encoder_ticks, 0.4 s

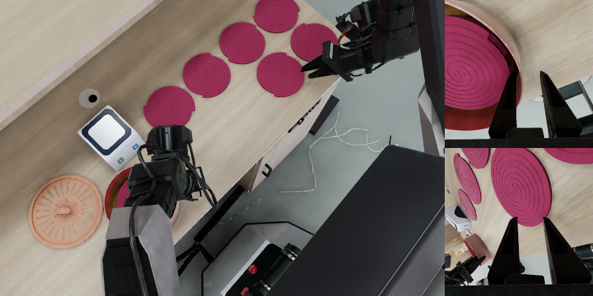R joints -33 132 -28 -52 47 35, 316 -425 46, 60 37 -71, -60 -38 -71, 26. L joints -43 148 -114 37 12 -10, 355 -7 46, 12 -7 -99, -52 -85 0, 24. Camera 171 62 856, 21 -24 -95, -75 -66 0
1678,3555,1730,1459,2586,2446,26,1559,3737,748,2473,2181,1940,24

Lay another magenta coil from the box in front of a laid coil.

1680,3503,1749,1487,2584,2450,26,1562,3738,751,2463,2177,1944,25
